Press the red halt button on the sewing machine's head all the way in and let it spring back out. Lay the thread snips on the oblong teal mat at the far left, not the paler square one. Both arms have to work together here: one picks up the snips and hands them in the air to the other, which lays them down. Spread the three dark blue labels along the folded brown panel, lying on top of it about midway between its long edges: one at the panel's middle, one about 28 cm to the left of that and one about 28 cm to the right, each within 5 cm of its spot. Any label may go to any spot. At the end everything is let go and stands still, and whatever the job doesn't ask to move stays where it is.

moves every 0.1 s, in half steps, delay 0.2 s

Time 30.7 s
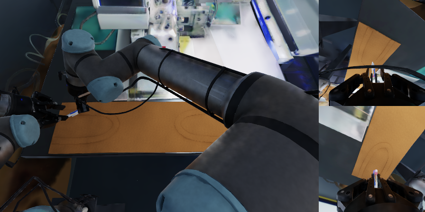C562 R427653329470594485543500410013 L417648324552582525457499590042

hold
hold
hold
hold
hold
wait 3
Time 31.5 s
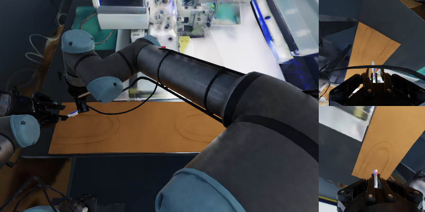C562 R428653329470594485543500410013 L417647324552582525457499590042

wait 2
L504506501
L506510503
L508514503
L510518502
L511518500
L511516500
L510516502
L508514500
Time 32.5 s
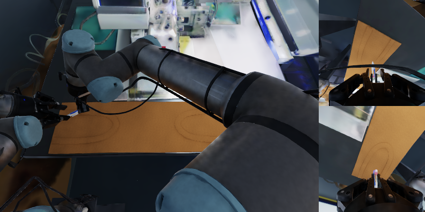C562 R428653329470594485543500410013 L418649325552582526456499590042

L508514500
L508512500
L506512500
L506510500
L506510500
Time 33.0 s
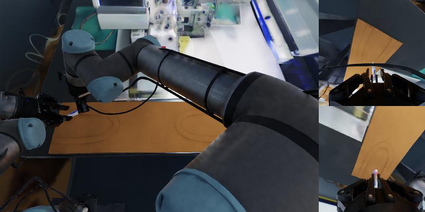C562 R428653329470594485543500410013 L419651325552582526456499590042

L506510500
L506510500
L506510500
L506510500
L506508500
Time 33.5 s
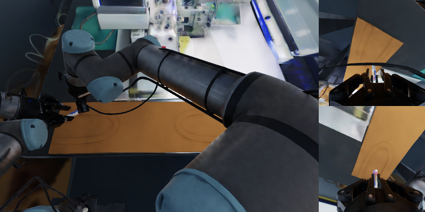C562 R428653329470594485543500410013 L420652326552582526456499590042

L504508499
L504508499
L504508499
L504508499497500500462
L503506497497500500462
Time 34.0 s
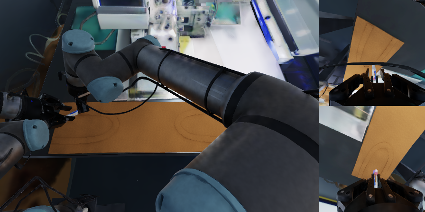C562 R428653329470594485543500410013 L420653326552582526456499590042

L501504499497500500462
L501504499499500501463
L501502499500500500479
L500502500500500500490
L500500500500500500490
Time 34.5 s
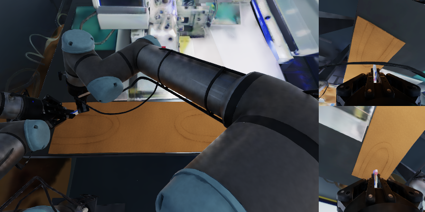C562 R428653330470594485543500410013 L421654326552582525456500590014

L500500500500500500491
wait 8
R500500500500500500522
R500498500500500500522
R500498500500500500522
R500498500500500500522
R506488503500500500515
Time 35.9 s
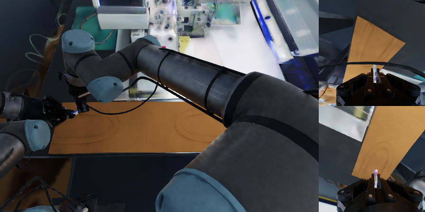C562 R427653329469594485543500410019 L421654326551582525456500590013

R510476504
R513466507
R517458509
R518454510
R514462509
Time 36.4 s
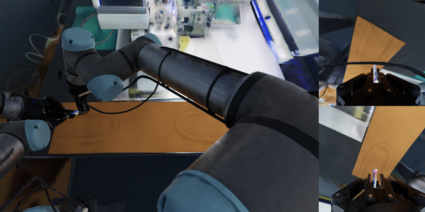C562 R428651330470594484544499410035 L421654326551582525456500590013

R510472507
R506482506
R504490504
R503494503
R501496501
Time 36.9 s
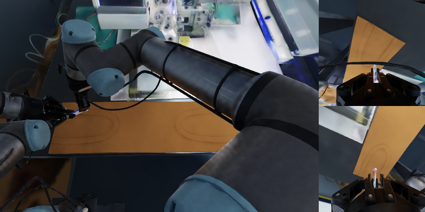C562 R430646330470594484544499410035 L421654326551582525456500590013

hold
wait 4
R517502509501502499500
R566506531504506496500
R639512558507514490500
R726522579510522485500
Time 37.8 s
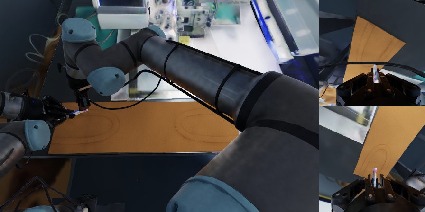C562 R431646331469594485543500410035 L421654326551582525456500590013

R701520568509520486500
R762528567510526482500
R700522544507520487500
R762532534507526482500
R702526520506520486500
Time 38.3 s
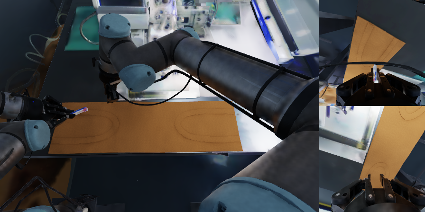C562 R462648342475597493533502406035 L421654326551582525456500590013

R766540502506526480500
R704532496505520485500
R758546471505526479500
R697536471503520483500
R736550445502526479500
